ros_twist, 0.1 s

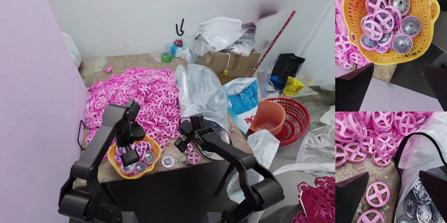R 402 -80 124, 67 24 -70, 61 -71 34, 80. L 247 203 211, 8 15 -99, -87 -48 -14, 75. Camera -124 31 836, 69 -1 -72, 0 -100 2

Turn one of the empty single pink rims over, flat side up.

right_twist: {linear: {x: -0.003, y: -0.008, z: -0.109}, angular: {x: 0.44, y: -0.14, z: -0.43}}
right_gripper: {position: 0.080}
left_twist: {linear: {x: 0.000, y: 0.000, z: 0.000}, angular: {x: 0.00, y: 0.00, z: 0.00}}
left_gripper: {position: 0.076}
